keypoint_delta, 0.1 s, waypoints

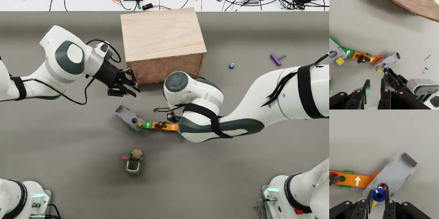R 105 933 351, 17 99 2, 98 -17 7, 23. L -96 805 423, 68 71 -17, 68 -54 49, 23. Camera 1028, 2 92 40, 100 -2 0

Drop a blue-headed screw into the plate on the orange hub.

R502504504526496490480503487 L503501502498501500498501500
